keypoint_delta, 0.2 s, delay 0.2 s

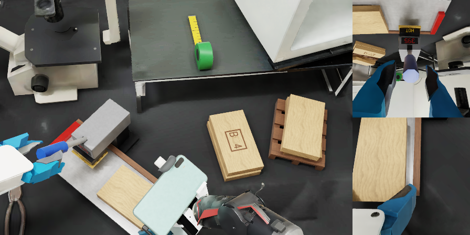R 13 866 263, -44 84 32, 59 0 80, 98. L -214 713 345, 43 67 61, -81 0 58, 41. Camera 918, 5 85 52, 100 -6 0

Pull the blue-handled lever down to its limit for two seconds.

R487512513507495531484493490 L500500500496500503504500497
